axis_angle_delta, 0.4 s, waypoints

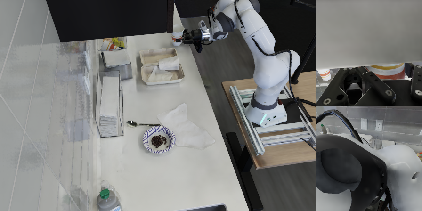R 363 -588 223, 100 7 2, -7 100 7, 72. Camera 651 839 1284, -8 -63 -77, -99 12 0

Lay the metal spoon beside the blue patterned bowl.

position: -1.6 -0.2 0.4; rotation: 0.13 0.98 0.14 0.5; gripper: 8.8
